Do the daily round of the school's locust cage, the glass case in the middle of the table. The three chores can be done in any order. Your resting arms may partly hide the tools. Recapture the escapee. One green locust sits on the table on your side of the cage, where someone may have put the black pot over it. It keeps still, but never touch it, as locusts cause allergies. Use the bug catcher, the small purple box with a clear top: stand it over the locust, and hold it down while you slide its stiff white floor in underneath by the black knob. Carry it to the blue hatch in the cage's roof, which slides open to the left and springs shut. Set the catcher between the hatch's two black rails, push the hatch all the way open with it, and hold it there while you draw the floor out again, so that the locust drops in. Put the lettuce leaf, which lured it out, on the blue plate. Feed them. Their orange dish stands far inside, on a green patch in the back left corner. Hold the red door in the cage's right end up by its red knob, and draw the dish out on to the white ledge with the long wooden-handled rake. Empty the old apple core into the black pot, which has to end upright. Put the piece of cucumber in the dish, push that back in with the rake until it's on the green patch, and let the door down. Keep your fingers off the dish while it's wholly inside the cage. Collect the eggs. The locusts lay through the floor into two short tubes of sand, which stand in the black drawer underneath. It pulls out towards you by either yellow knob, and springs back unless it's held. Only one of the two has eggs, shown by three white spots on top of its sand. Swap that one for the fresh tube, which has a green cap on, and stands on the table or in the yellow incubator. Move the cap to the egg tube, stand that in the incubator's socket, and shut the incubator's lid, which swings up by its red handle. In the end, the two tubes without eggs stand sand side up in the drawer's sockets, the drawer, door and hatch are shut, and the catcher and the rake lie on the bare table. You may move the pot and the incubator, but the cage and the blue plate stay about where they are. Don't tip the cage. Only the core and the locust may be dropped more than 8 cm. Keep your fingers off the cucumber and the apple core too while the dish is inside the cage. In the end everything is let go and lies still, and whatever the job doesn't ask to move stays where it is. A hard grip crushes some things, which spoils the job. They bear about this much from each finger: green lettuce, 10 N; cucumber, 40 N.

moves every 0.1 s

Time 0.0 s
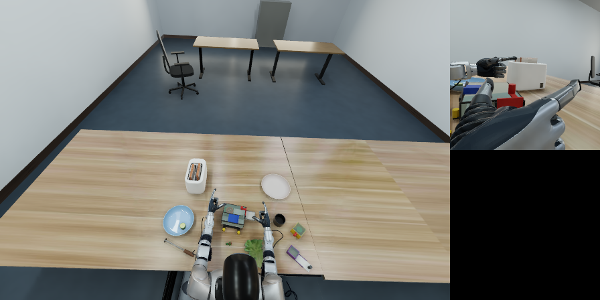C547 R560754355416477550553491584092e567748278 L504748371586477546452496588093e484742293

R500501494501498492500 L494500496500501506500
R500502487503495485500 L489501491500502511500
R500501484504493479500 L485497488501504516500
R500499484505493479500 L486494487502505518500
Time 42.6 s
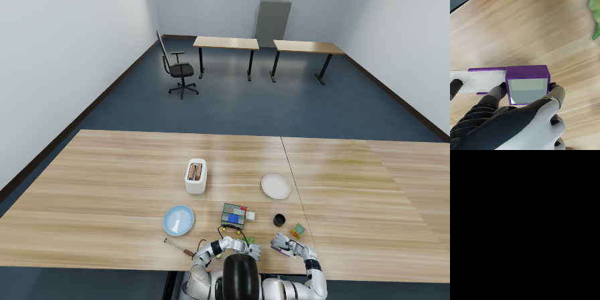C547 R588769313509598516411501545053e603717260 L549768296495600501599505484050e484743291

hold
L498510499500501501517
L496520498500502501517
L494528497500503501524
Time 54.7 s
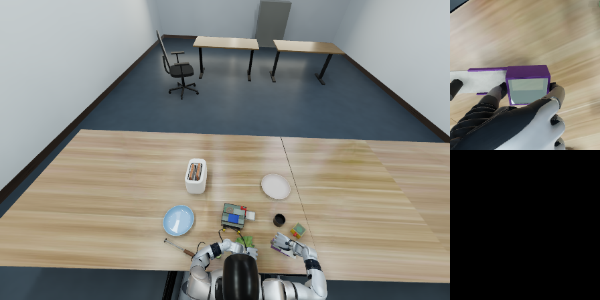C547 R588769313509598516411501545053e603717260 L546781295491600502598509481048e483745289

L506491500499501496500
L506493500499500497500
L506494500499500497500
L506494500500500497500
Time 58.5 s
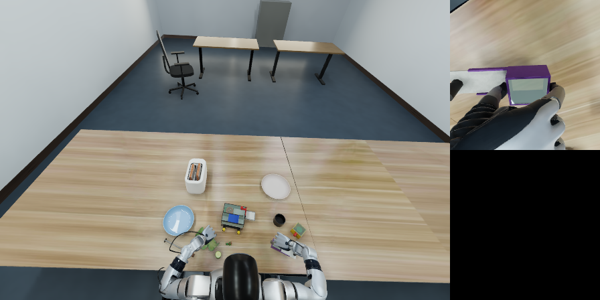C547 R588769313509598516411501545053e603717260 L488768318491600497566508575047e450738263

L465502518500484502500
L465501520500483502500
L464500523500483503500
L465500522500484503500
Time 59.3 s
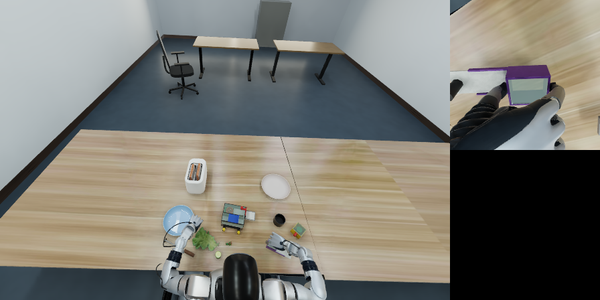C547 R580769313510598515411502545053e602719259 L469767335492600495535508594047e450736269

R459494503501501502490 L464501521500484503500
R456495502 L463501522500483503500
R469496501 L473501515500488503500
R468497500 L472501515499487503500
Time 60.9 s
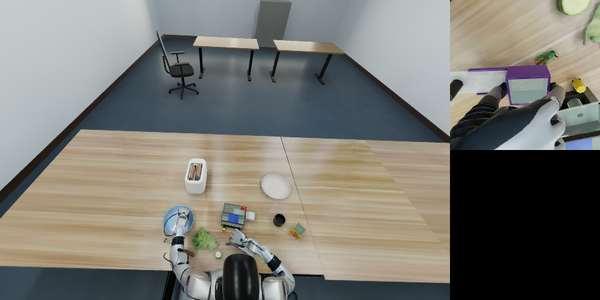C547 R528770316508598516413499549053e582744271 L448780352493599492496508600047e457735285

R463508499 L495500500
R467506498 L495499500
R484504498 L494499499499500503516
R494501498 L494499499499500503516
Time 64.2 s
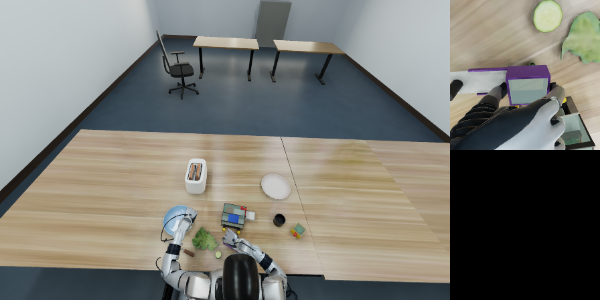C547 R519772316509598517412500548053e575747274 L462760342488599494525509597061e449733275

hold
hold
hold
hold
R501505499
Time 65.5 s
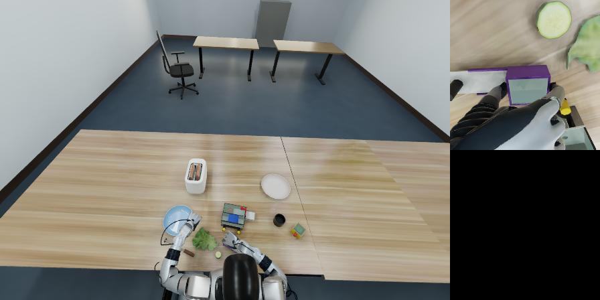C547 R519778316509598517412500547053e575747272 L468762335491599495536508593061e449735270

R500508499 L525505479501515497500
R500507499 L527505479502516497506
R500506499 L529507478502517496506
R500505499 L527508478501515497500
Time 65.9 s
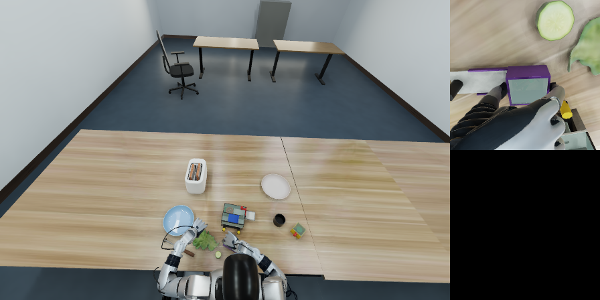C547 R519780316509598517412500547053e575748272 L477764326494600498554505584065e448736264

R500504499 L527512478500516497507
R501503499 L528515477501516497507
R500503499 L527516476500516496500
R500502499500500501517 L528519476500516496509
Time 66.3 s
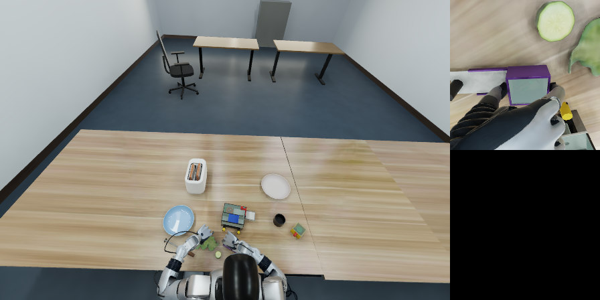C547 R519780316508598517412499547053e574748272 L486769318498600500568502573071e449737260

R501502499500500500517 L528521476500516497509
R501502499500500500510 L524520479500513497505
R501497499 L514512487500508499500
R501492500 L507506493500504499500
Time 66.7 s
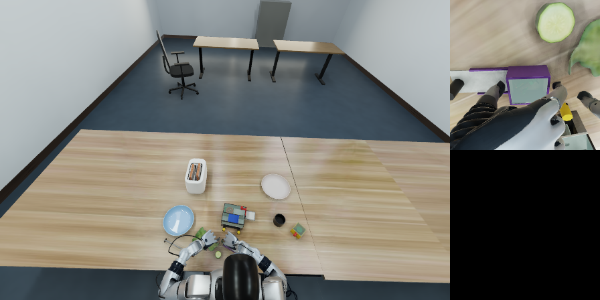C547 R519780316508598517412499547063e574748271 L492774313500600501577500564077e450738259

R504482498499500502500 L504503496
R508473496499500504500 L504502497
R520477490499500510492 L503502497
R529486483499501515492 L503502497
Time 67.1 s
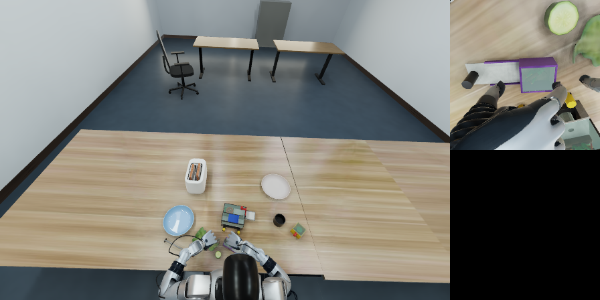C547 R524775313503599516412495548061e580746268 L492774313500600501578499563077e450738258

R527491485500501515500 L502502497
R522489489501500515493 L501501498
R520489490502500515493
R522493490501500513500
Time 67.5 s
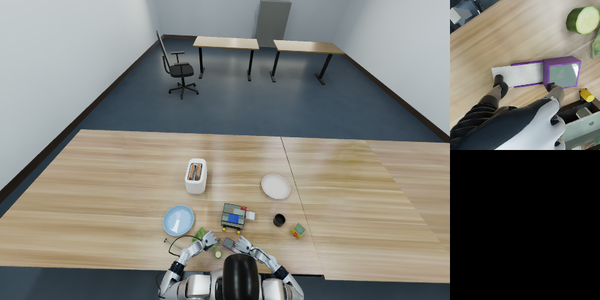C547 R534773307488598516415481549051e589741258 L492774312500600500578499563077e450738258

R517492492501500511500
R510494496501500507500
R509499497500501506485
R508502497499501505485
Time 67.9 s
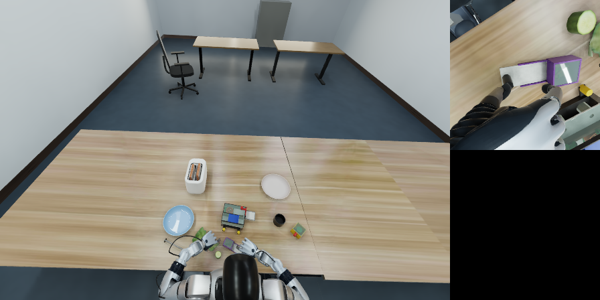C547 R537772305479596517417473548039e592738254 L492774312500600500578499563077e450738258

R510505496499501504495
R509504497499501504500
R509504497499501503500
R510504497500500503500
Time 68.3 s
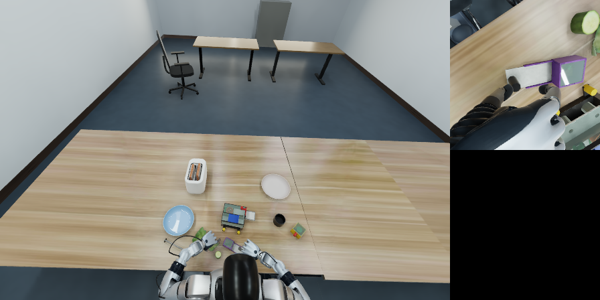C547 R539773304474595516418469549035e593736252 L493774312501600500578499563077e450738258

R510505497
R508504498500500501500
R505502499
R504501499
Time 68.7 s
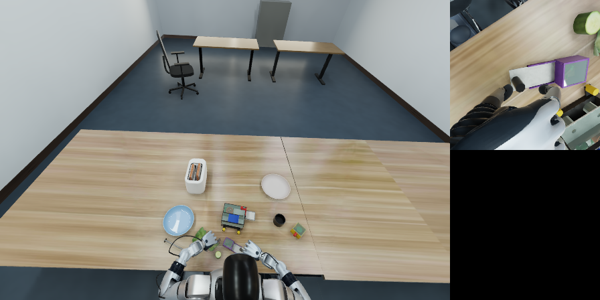C547 R540774303472594517419467548035e593736251 L493774312501600500578499563077e450738258

R504501499
R504501499
R502501500
hold
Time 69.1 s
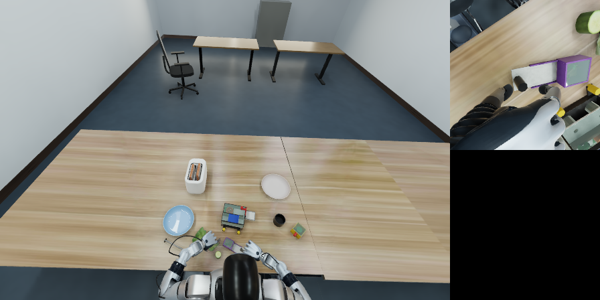C547 R541774303472595516419468549035e594735251 L493774312501600500578499563077e450738258

hold
hold
hold
L501508500498499502500
L501514501496498504500
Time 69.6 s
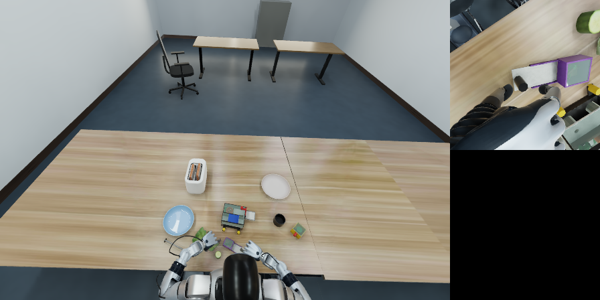C547 R541774303472595516419468549035e594735251 L493775312500600499578501563077e450739258

L500517502496498506500
L498512502497498504500
L498510501
L498509501
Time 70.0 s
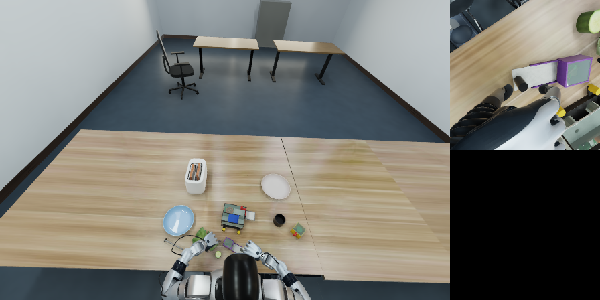C547 R541774303472595516419468549035e594735251 L493779312497600495577506564077e452740260

L499509502
L499509502
L499509502
L499507502
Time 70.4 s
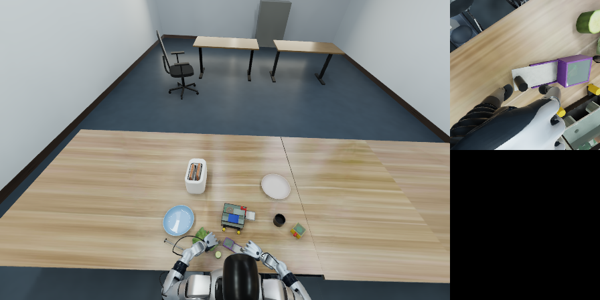C547 R541774303472595516419468549035e594735251 L493782312496600495577506564077e452741259

L500506502
L500504502
L500502502
L500501502501500501484
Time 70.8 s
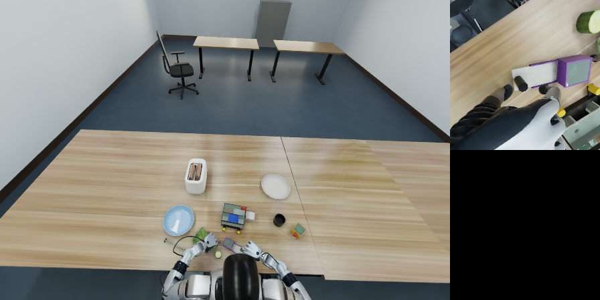C547 R541774303472595516419468549035e594735251 L493784312496600495577506564077e453741259

L500500503501500501484
L500500502501500501493
L498501501
L498501501
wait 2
L499501500500500501494
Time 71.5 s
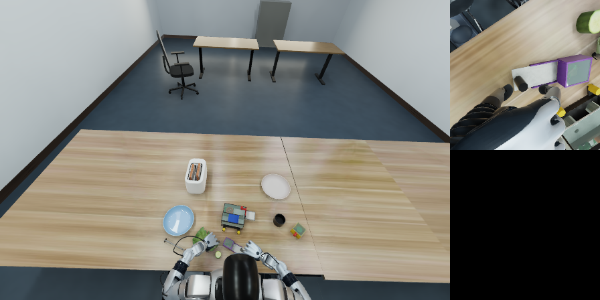C547 R541774303472595516419468549035e594735251 L493783312497600496577505564064e453741260

L499501500500500500494
hold
hold
hold
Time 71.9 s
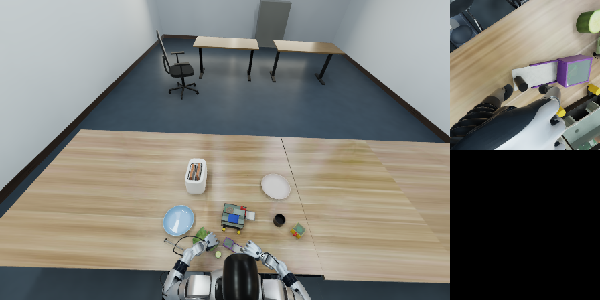C547 R541774303472595516419468549035e594735251 L493783312497600496577505564059e453741260

hold
L499501500499500501494
L499501500499500501494
hold
hold
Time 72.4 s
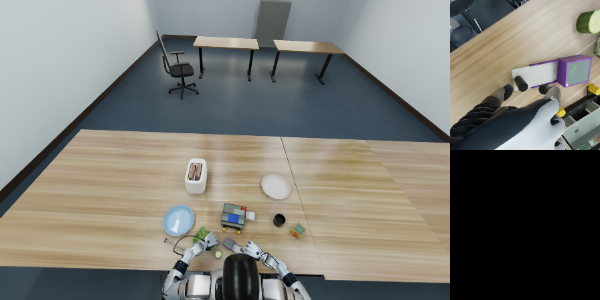C547 R541774303472595516419468549035e594735251 L493783313497600496577505564052e453741260

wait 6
L499501499500500500495
L499501499500500500495
hold
hold
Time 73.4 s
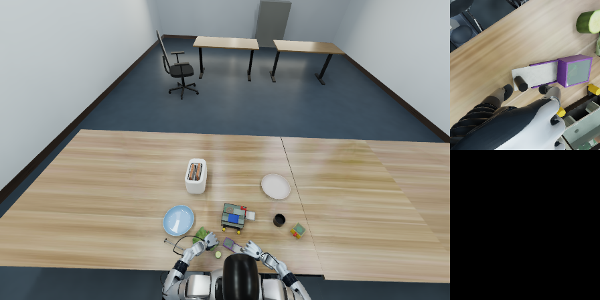C547 R541774303472595516419468549035e594735251 L493783313497600497577505564049e453741260

hold
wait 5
L500499499
L500498499
L500497500
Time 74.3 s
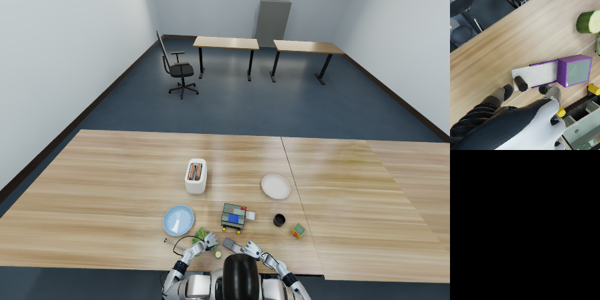C547 R541774303472595516419468549035e594735251 L493783312496600496577505564049e453741260

L500496500
L501493501
L501490501
L501484503501499499500
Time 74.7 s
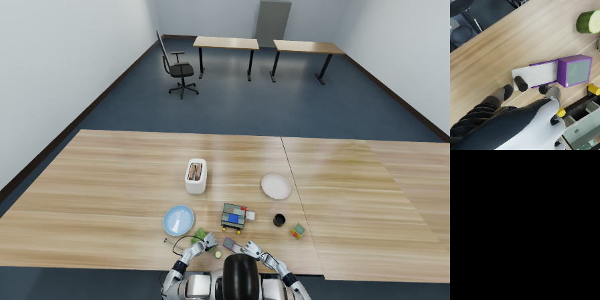C547 R541774303472595516419468549035e594735251 L491783311493600494576509564048e452740260

L501478506502498498500
L496469514503495497500
L490464519503492497500
L494471517504494497500
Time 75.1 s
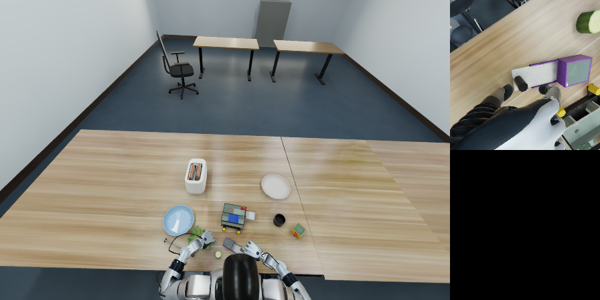C547 R541774303472595516419468549035e594735251 L488776313492599492573511568048e450738260

L501481511504497496500
L504490507504500497500
L504492506504500497500
L504493506503500497500
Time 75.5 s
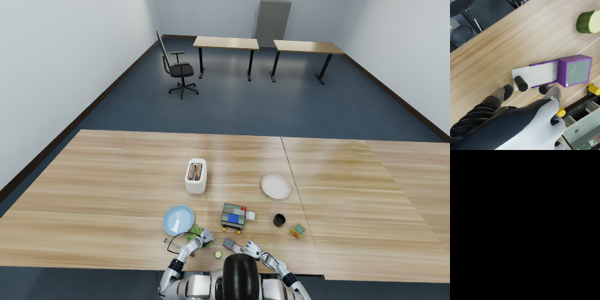C547 R541774303472595516419468549035e594735251 L487773315492599493571510570048e450738261

L505493506503500497500
L504494505503500497500
L503496503
L502497502
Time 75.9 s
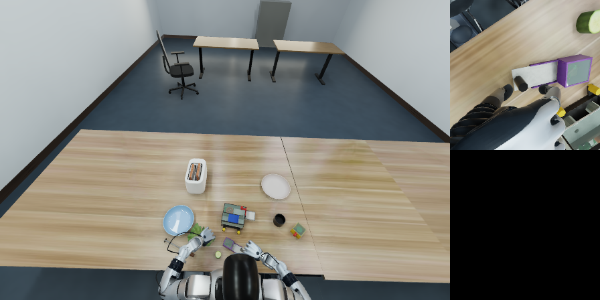C547 R541774303472595516419468549035e594735251 L488772316495600496571507570048e450738261

hold
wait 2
L489496509500495501500
L478492518500489502500
L477493518500489502500
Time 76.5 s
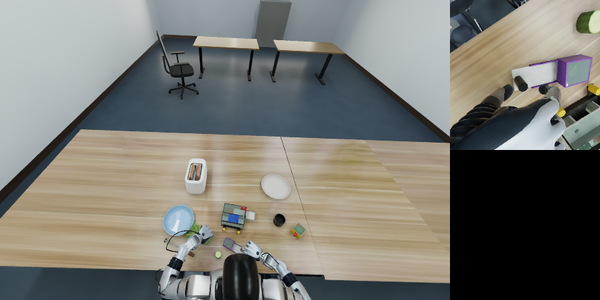C547 R541774303472595516419468549035e594735251 L485770320495600497566506574048e449737262

L474496519500487502500
L470498522500486502500
L468498523500485503500
L467499523500484503500
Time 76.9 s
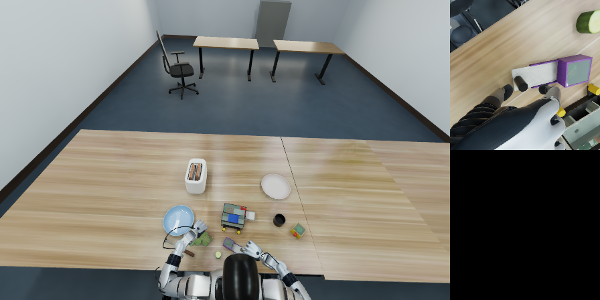C547 R541774303472595516419468549035e594735251 L476769327494600496554507584048e449736265

L466499524500484503500
L466500524500484503500
L465500524500484503500
L464500524500483503500
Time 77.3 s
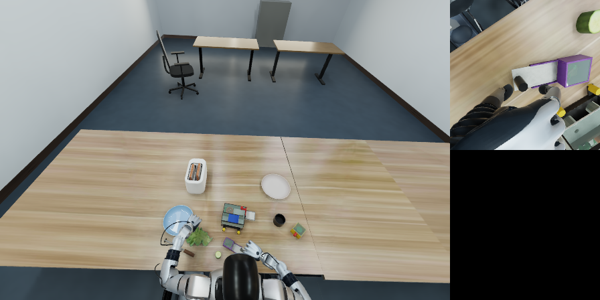C547 R541774303472595516419468549035e594735251 L468768335493600496541507591048e449736269

L466500523500485503500
L466501523500484503500
L465501523500484503500
L467502521500485503500
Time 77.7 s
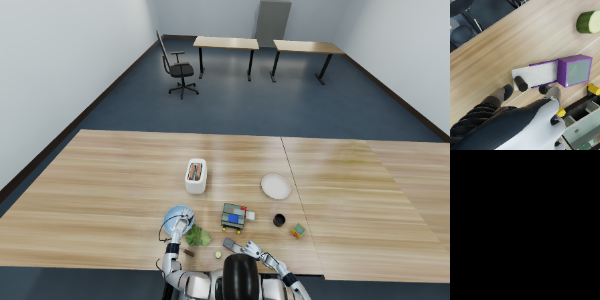C547 R541774303472595516419468549035e594735251 L456768345492600495521506598048e451734277

L469511519499486503500
L471521518499486503500
L479530511499491503500
L487534504499495503500
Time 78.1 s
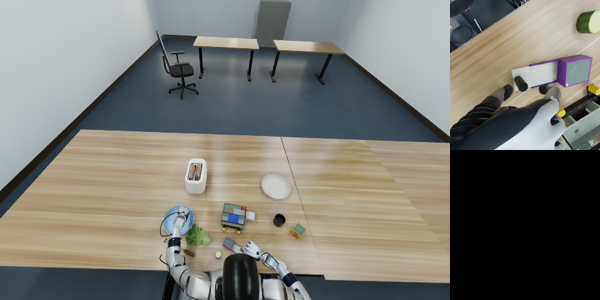C547 R541774303472595516419468549035e594735251 L449773351492600495508506600048e453734283

L493524500499499503500
L496513500
L496503501
L498501501
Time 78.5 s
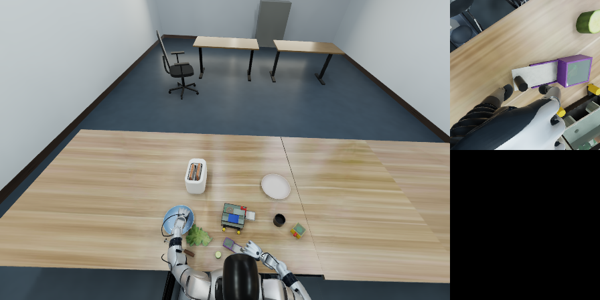C547 R541774303472595516419468549035e594735251 L448780350491599493506507600048e455735284

L499499502500501501515
L500499502500501501515
L499499501500501501508
L500498501
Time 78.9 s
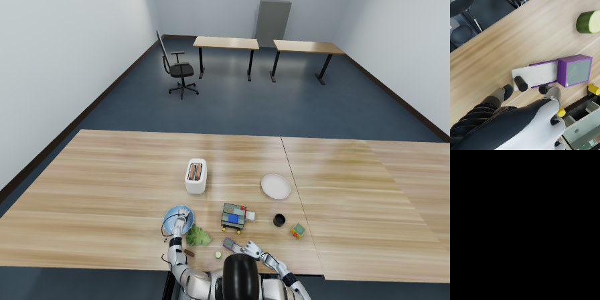C547 R541774303472595516419468549035e594735251 L448780351491599494506507600057e455735284

L499499501
L499498501
hold
L499495500
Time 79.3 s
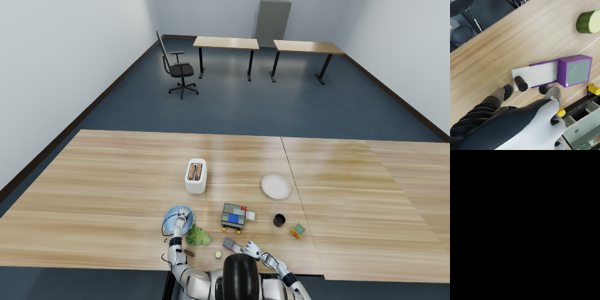C547 R541774303472595516419468549035e594735251 L448780351490599494507507600057e455734284

L499490500
L500480499
L501472499
L508467496500501499500
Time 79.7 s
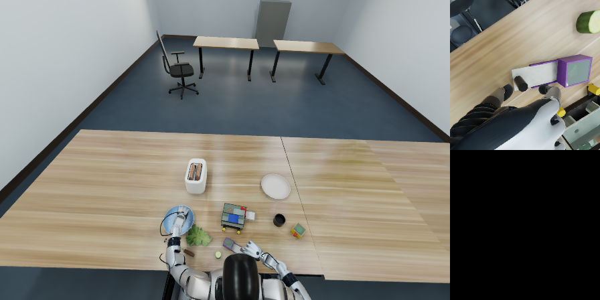C547 R541774303472595516419468549035e594735251 L447773351488599493507508599057e453733282

L516467492500504499500
L526476486500507499500
L533485483501509499500
L532491484501508498500
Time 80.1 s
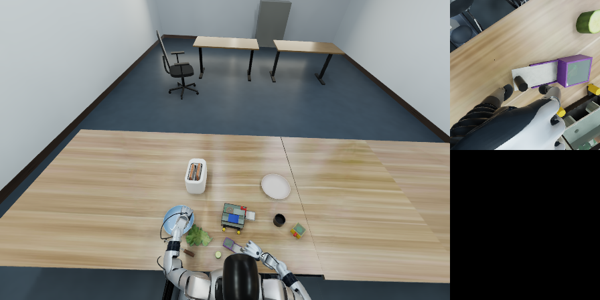C547 R541774303472595516419468549035e594735251 L456766346487599493516509598057e451734278

L533491485502508498506
L531493485501508498506
L528494485501507499500
L520496489500505499500
